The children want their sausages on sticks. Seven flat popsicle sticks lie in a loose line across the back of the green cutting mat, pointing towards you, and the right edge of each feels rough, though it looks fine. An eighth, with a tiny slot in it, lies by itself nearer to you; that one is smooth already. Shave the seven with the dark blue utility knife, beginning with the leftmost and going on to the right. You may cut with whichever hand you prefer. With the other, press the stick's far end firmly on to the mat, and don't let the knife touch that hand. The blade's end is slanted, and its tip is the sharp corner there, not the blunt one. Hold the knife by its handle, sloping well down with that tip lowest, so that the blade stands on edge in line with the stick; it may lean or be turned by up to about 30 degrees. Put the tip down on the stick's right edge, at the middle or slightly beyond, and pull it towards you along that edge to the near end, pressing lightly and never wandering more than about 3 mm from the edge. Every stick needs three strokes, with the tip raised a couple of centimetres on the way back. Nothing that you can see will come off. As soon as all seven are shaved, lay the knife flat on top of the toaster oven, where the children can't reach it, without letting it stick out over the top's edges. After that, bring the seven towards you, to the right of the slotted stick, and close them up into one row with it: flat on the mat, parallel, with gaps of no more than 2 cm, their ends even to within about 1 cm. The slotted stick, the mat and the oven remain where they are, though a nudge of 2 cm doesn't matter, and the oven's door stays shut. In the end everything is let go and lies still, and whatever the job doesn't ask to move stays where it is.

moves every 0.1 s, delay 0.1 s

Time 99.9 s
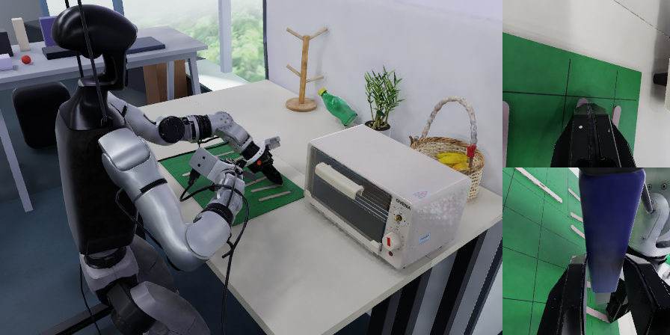C530 R480630477489526596554421528023e471618390 L516653491567573485552440440000e445610487

R515507504 L494509499500500503500
R514509504 L494509499500500503500
R511509503 L493509499500500503500
R508507503 L494509499500500504500
R505505502 L494509499500501504500
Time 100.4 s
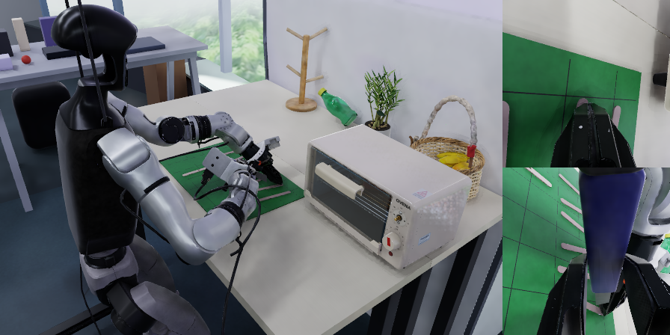C530 R487632479489526596555421528023e473618394 L516653491567572485552439440000e445610487

R503506501 L493510499500501504500
R502508501 L494509500500500503500
R502509501 L494509499500500503500
R502508501 L494509499500500504500
R502506501 L494509499500500504500
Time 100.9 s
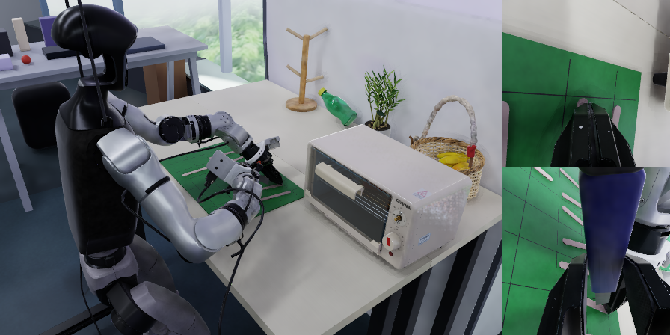C530 R488634480488526596556422528023e474619395 L516653491567572484552439440000e445610487

R500503501 L493510499500500504500
L494509500500500503500
L494509499500500503500
L494509499500500504500
L493509499500500504500
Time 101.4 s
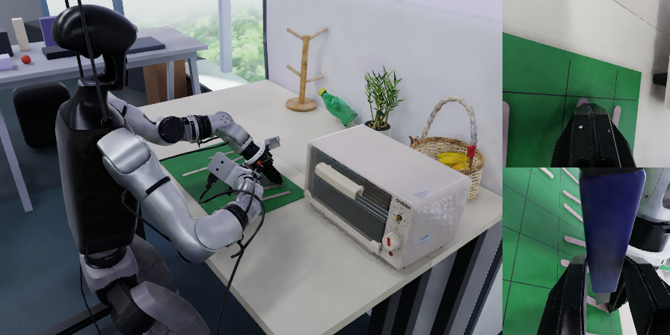C530 R488635480488526596556422528023e474619396 L516653491567573484552439440000e445610487

L493510499500500504500
L494509499500500503500
L494509499500501504500
L494509499500501504500
L494509500500500503500
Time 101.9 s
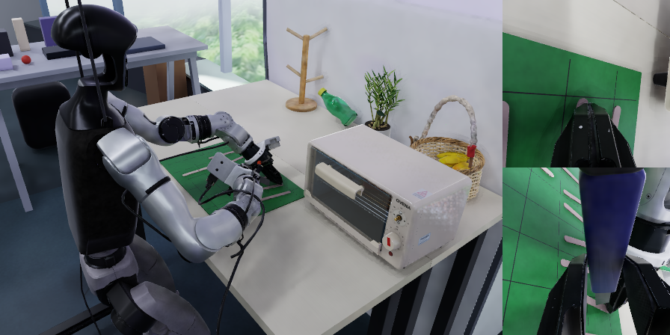C530 R488635480488526596555421528023e474619396 L516653491567573485552439440000e445610487

L494509500
L494509499500500503500
L493509499500500504500
L493509499500500504500
R501503501 L493509499500500504500
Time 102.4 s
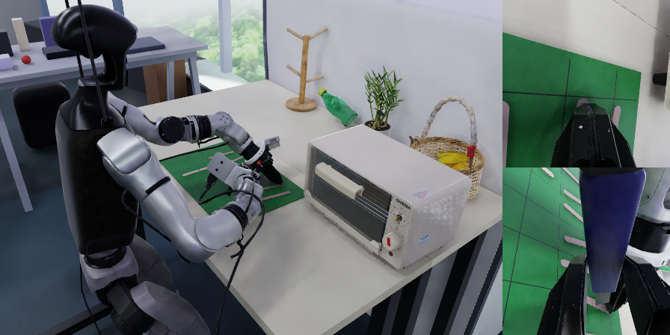C530 R488635480488526596555421528023e474619396 L516653491567572484552439440000e445610487

R501506502 L494509499500500504500
R501508500 L494509499500500504500
R501507499 L494509499500500504500
R498505498 L494509499500500503500
R495505497 L494509499500500503500
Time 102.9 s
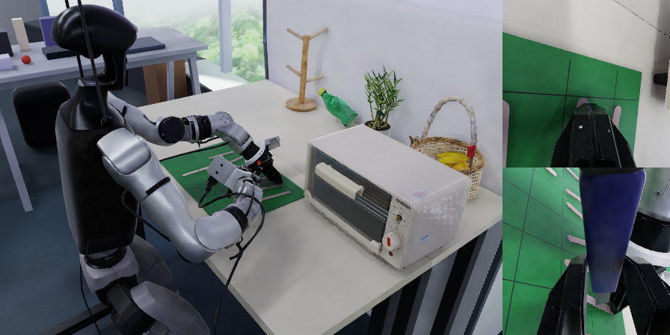C530 R488637480488525596555421527023e473620396 L516653491567573485552440439000e445610487

R489505494 L494509499499501503500
R484504493 L494509499499501504500
R480504491 L494509499500500504500
R477504490 L494509500500500503500
R477503490 L494509500500500503500
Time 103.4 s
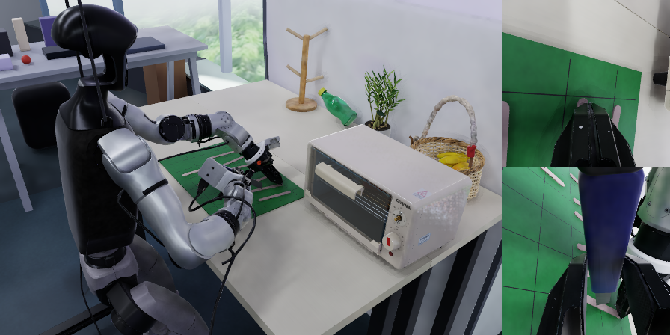C530 R483637479489524597555421526023e471620393 L516653491567573484552439440000e445609488

R478503491 L494509499500500503500
R483498494 L494509499500500503500
R487494497 L494509499500500504500
R496486501 L498503500500500502500
R503480502500499499490 L502496501500500499500
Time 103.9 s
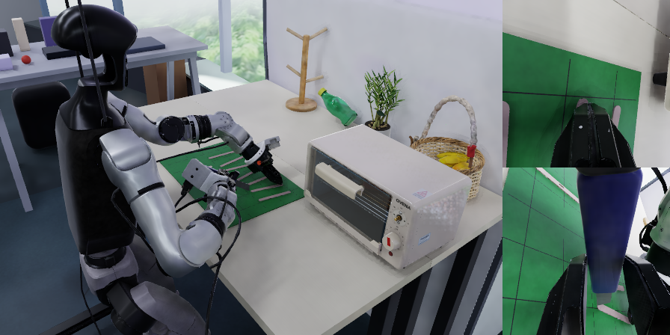C530 R475636476488525596555421527023e467620388 L516653491567572484552439440000e445610487

R509483498 L505489501
R511487494500498501490 L509482501
R516495489 L510480496503505494500
R519498487500498501490 L511478493505508487500
R515500490 L511480494505507487500
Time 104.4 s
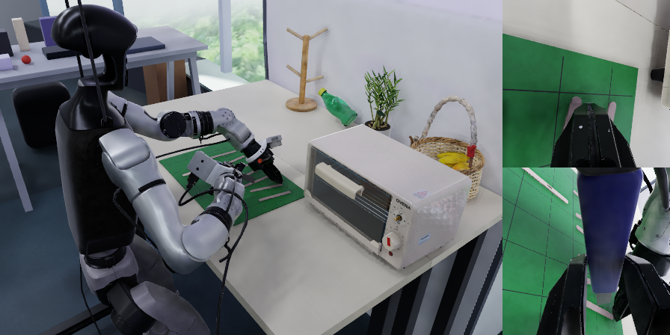C530 R478630474487525596554420528023e469617388 L516652490564575483552441438000e446607488

R514499491501498501490 L511482491505508488500
R513500491 L511486489504508488500
R514500491 L509489488504508488500
R512500492 L510488491504507489500
R510499494500499501490 L510489492504506490500
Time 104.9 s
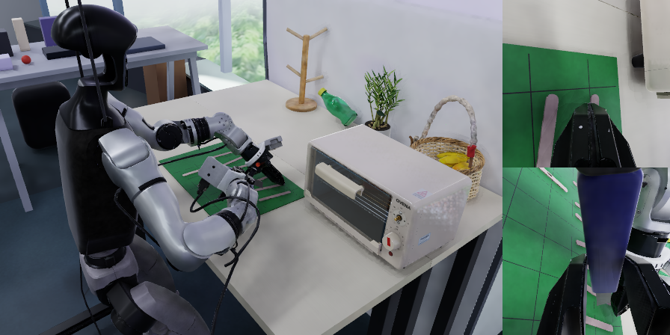C530 R484631470484525596553421530023e471615387 L517650486571567479536439429000e444613486

R509499495 L509492493504506490500
R509500495 L508494494504506490500
R508501494500499500490 L508493493504507489500
R508500495 L508492494503506490500
R506499497 L507492497502504492500
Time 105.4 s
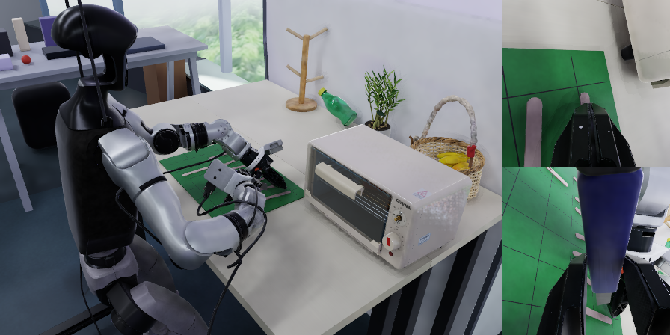C530 R487632468482525595553421530023e471615388 L518651483575562476525440424000e443615485

R504499498 L507490499501502494500
R503499499 L506491500500500495500
R502498499 L505491501500500496500
R502498499 L506490500500500496500
R502498500 L506489500500500496500
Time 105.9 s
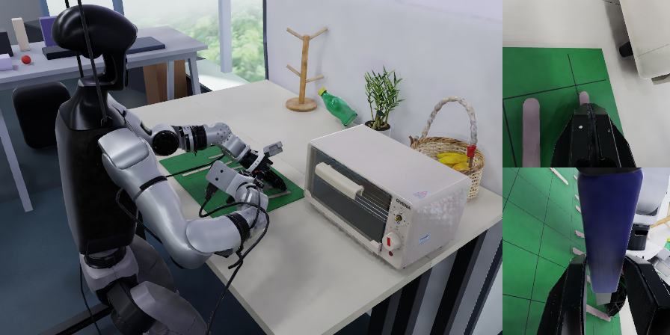C530 R488632468482525595552421531023e472614388 L518652482576560475521441422000e442616485

R502499500 L505490500500500496500
L504492500
L503496499
L501499499
hold
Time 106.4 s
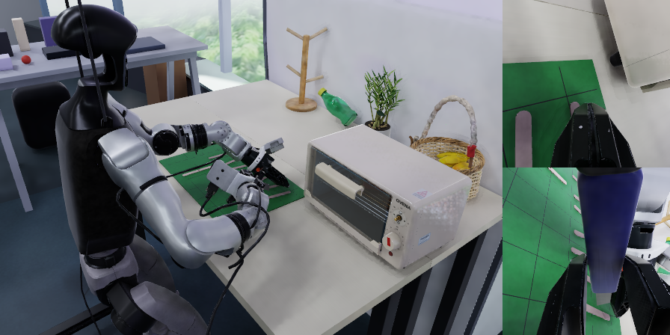C530 R488632468482525595553421530023e472614388 L520650482578557476519440422000e442615485

hold
hold
L500504499
L500507499
R505500502 L500508499
R510500504500500501490 L500507500
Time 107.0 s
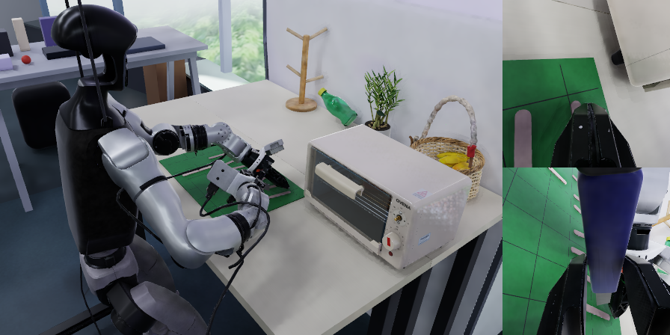C530 R488632468482525595553421531023e472614388 L520651482578557475519440422000e442615485

R512503505 L500506500
R510506505 L499506500
R506506503 L499504500
R504507502 L499504501501500501500
R502508501 L497506500
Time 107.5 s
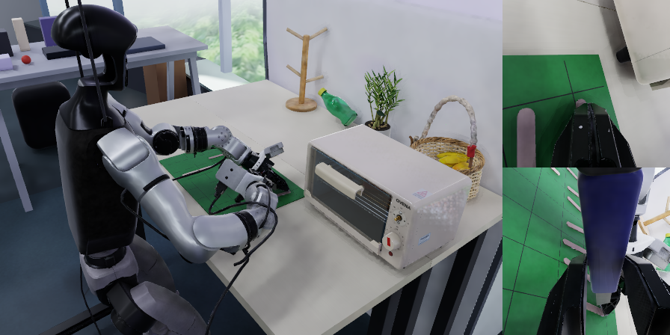C530 R493633469482524595554421530023e474615392 L520652482579557475519440422000e443615485

R502509502 L496507500500500503500
R501508501 L496506501
R500505501 L494509501500500504500
R499502501 L493512501500500504500
R499501502 L493512501500500504500
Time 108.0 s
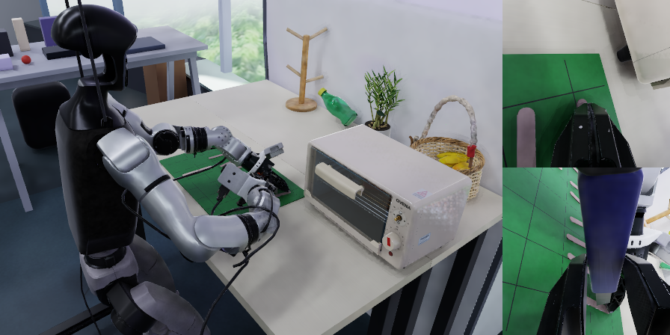C530 R494635469482525595554422530023e475616393 L520653482578557475519440422000e443615485

R499501502 L493511501500500504500
L493511501500500505500
L493512501501500505500
L493512501500500505500
L494511501500500504500
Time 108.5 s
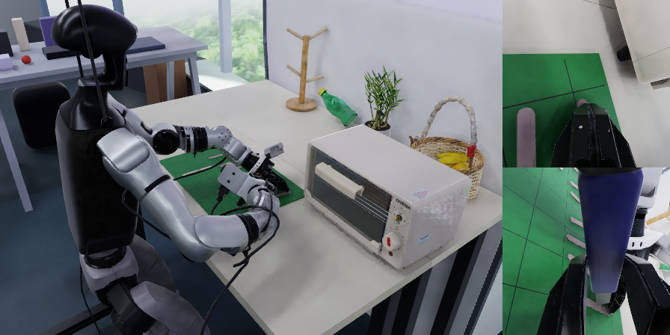C530 R493635470482525595554421531023e475616394 L520653482578557475519440422000e443615485

L494511501500500504500
L494510501501499504500
L494510501501499504500
L494510501501499504500
L494510501501500504500
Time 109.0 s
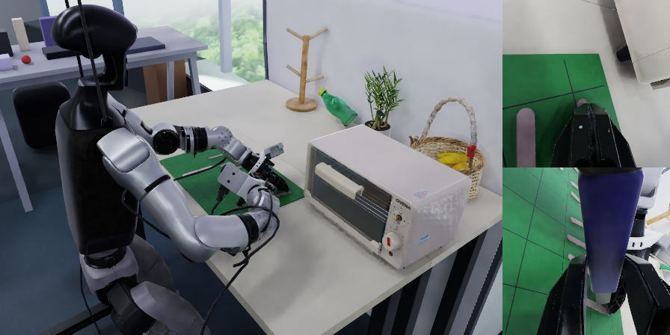C530 R493635470482525595554421531023e475616394 L520653482579557475518440422000e443615485

L494509501500500504500
L495509501500500503500
L494509501500500503500
L495509501500499503500
L494509501501499504500
L495509501501499504500
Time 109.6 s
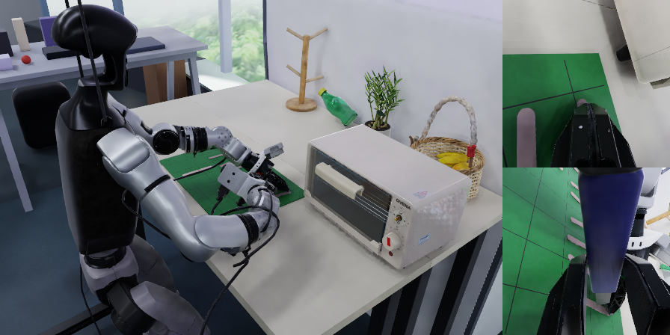C530 R493635470482525595554421531023e475616394 L520653482579556474518440422000e443615485

L495509501500499504500
L495509501500500503500
L495508501500500503500
L495508501500499503500
L495508501500499503500
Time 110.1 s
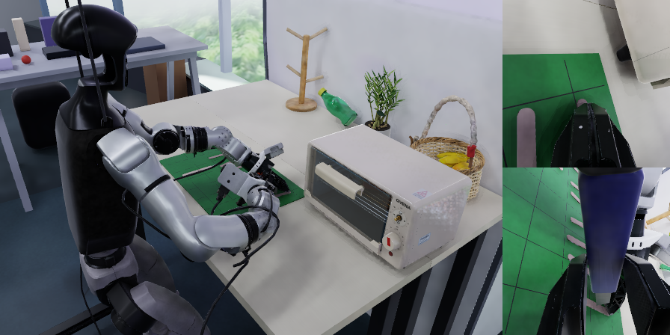C530 R493635470482525595554421531023e475616394 L520653482578557475518440422000e443615485

L495508501500499503500
L495509501500499504500
L495509501500499504500
R501503499 L495509501500499504500
R501506499 L495508501500499503500
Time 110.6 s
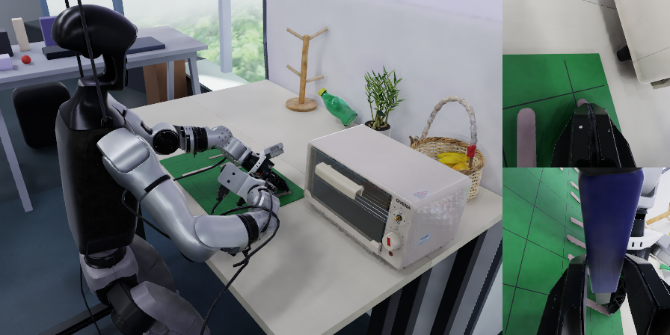C530 R493635470482525595554421531023e475616394 L520653482578557475518440422000e443615485

R500507498 L495508501500500503500
R499507498 L495508501500500503500
R496505497 L495509501500499503500
R493505496 L495508501501499503500
R488504494 L495508501501499503500
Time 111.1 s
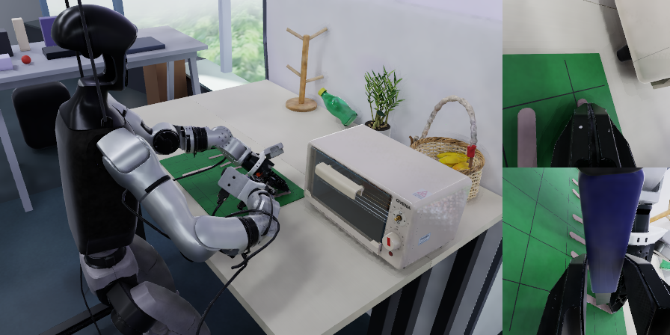C530 R494637470482524595554421530023e474617394 L520653482578557474518440422000e443615485

R484504492 L495508501500500504500
R480503489 L495509501500500504500
R477503489 L495508500500500503500
R476503489 L496508501
R476502490 L495508501500499503500
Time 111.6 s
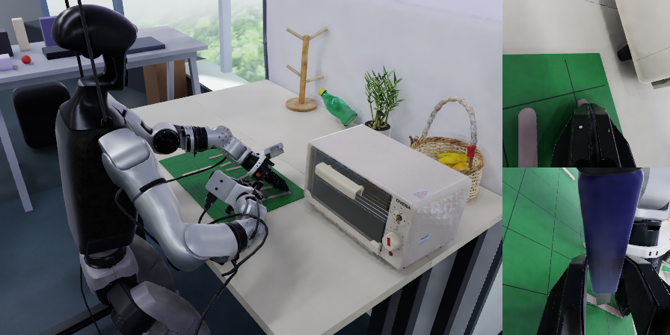C530 R486637466482523596554421529023e470617388 L520653482578557475518440422000e443615485

R481498493 L495509501500499503500
R486494496 L495508501501499503500
R495486500 L495509500500499504500
R501480502 L495509500500499504500
R515481507 L495509500500500504500
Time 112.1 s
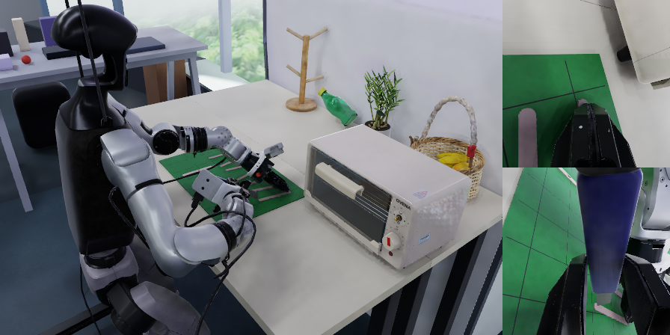C530 R481634464482525595552421531024e468615384 L520653482579557475518440422000e443615485

R527485511 L495508500500500503500
R532499512500501503490 L495508500500500503500
R529512510500501504490 L495508501
R520519505499501504490 L495509500500499503500
R512518501 L495509500500499503500
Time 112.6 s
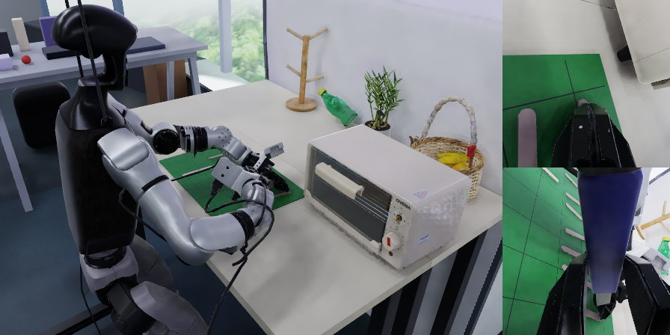C530 R492631470482523596553421529023e473615391 L520653482578557475518440422000e443615485

R505517498 L495509500500499503500
R502513499 L495509500500500504500
R500510498 L495509500500500504500
R499508498 L495508500500500503500
R496505497 L495508501
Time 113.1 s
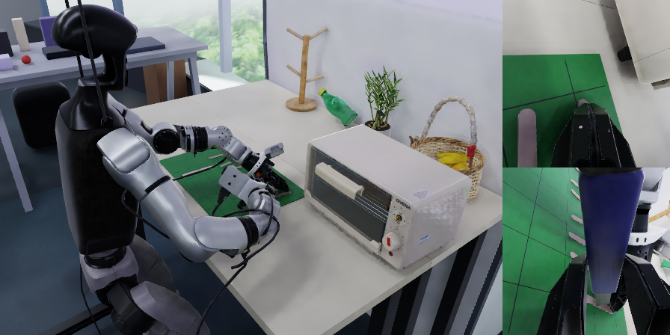C530 R494637470482523596555422529023e474617394 L520653482578557475518440422000e443615485

R493505496 L495508501500499503500
R487505493 L495509500500499504500
R483505491 L495509501500499503500
R479504489 L495509500500499503500
R476504489 L495508500500500503500
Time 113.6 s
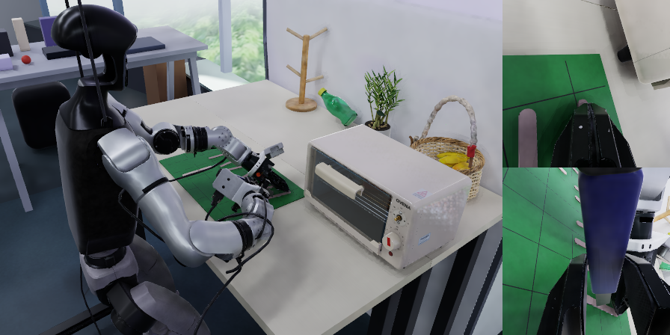C530 R490637468483522596555421528023e472618391 L520653482578557475518440422000e443615485

R476503489 L495509500500500504500
R476503490 L495509500500500504500
R481499493e487500487 L495508500500499503500
R485495496e490499490 L495508500
R495486500 L495508500500499503500
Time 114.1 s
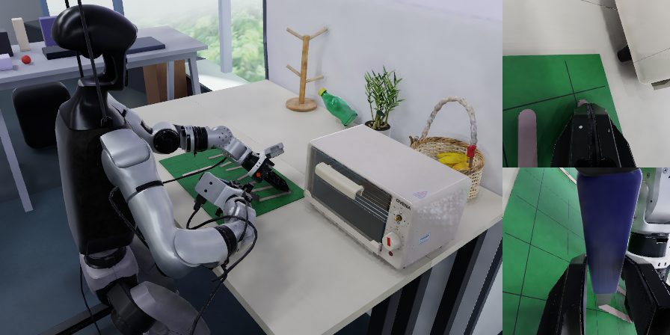C530 R482637464482523596555422529024e467617385 L520653482578557475518440422000e443614485

R502479502 L495509500500500504500
R515481506 L495509500500500504500
R522487509 L495508500500500503500
R521495507 L495508500
R516504505 L495508500500499503500
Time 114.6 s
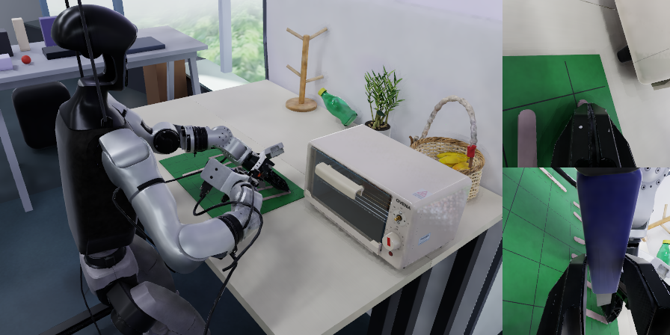C530 R486630467483523596553420529024e470615386 L520653482578557475518440422000e443614485

R513507504 L494509500500499504500
R512507504 L494509500500500504500
R510507502 L495509500500500503500
R508506502 L494509500500500503500
R505504501 L495508500500500503500
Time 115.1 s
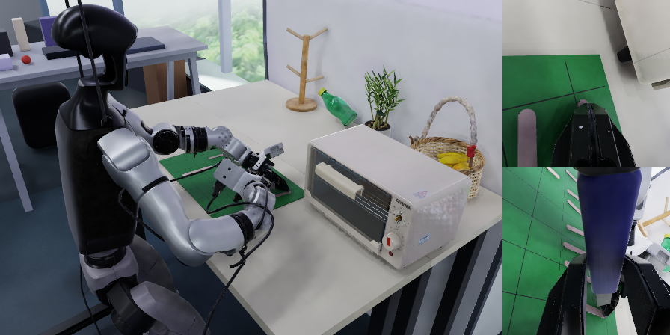C530 R492632469483524596554421529024e473616391 L520653482579557475518440422000e443615485

R503505500 L495509500500500504500
R502507500 L494509500500500504500
R502508501 L495508501500500503500
R501508501 L495508500500499503500
R500505500 L494509500500499504500
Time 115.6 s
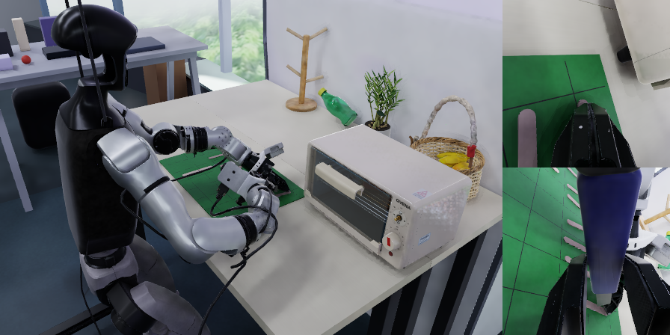C530 R493634470482524596555422529024e474617393 L520653482579557475518440422000e443615485

R500503499 L495508500500500503500
R500501500 L495509500500500504500
L495509500500500503500
L495508501500499503500
L495508500
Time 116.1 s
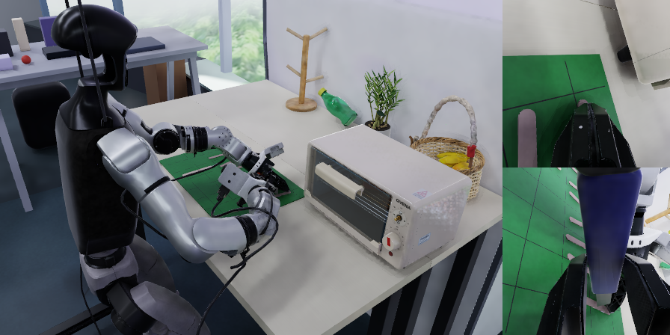C530 R494635470482524595555422530024e474618394 L520653482578557475518440422000e443615485

L495509500500500504500
L495509500500500504500
L495508500500500503500
L495508501
L494508500500499503500
